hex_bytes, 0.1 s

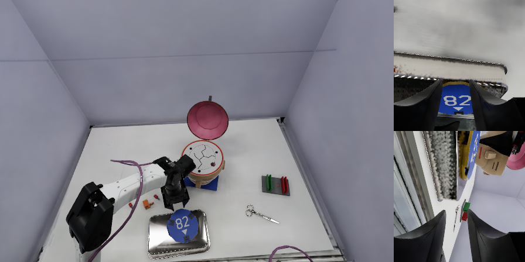R -41 814 70, -12 30 95, -4 -95 30, 30. L -95 811 295, -1 100 6, 96 0 30, 40. Camera 878, -2 76 65, 100 2 0

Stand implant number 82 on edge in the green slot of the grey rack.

7FE8077FF7F98017F8A78800800800800800800893
